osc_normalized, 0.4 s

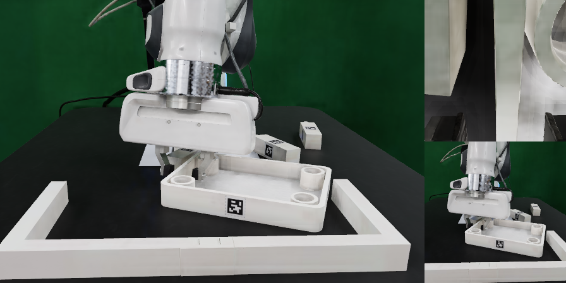R 447 -58 23, 19 -9 -98, 44 90 0, 35. Camera 1004 -89 232, -95 13 -28, 13 99 1

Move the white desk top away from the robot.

[-0.002, -0.001, 0.001, 0.000, 0.000, 0.000, 0.14]
